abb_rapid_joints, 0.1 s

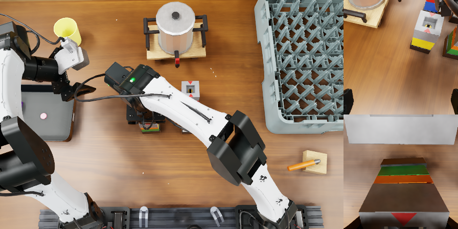R joints 50 131 115 -74 0 49, 279 95 88, -1 0 -100, 1 -100 0, 52. L joints 20 110 94 -74 44 92, 379 257 182, 22 -67 -71, -95 -31 0, 92. Camera 33 24 898, 30 0 -95, -1 -100 -1
T_ROB_R: MoveAbsJ [50.4,130.8,115.0,-74.0,0.3,49.5], vmax, fine, tool0;
T_ROB_R: g_MoveTo 52.2;
T_ROB_L: MoveAbsJ [20.4,110.3,93.7,-74.3,44.0,91.7], vmax, fine, tool0;
T_ROB_L: g_MoveTo 91.6;

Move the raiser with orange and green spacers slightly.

T_ROB_R: MoveAbsJ [50.9,128.5,112.1,-71.4,0.1,49.9], vmax, fine, tool0;
T_ROB_R: g_MoveTo 41.6;
T_ROB_L: g_MoveTo 92.1;
